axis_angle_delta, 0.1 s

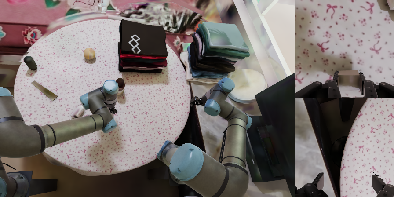R 357 -579 157, 0 0 -100, 31 95 0, 87. L 415 -31 12, 0 0 -100, 87 50 0, 38. Camera -8 2 1128, 39 -24 -89, -10 -97 21

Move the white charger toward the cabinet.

right gripper: 8.8
left position: 0.0 0.0 -1.1; rotation: 0.26 0.15 -0.95 0.5; gripper: 0.0
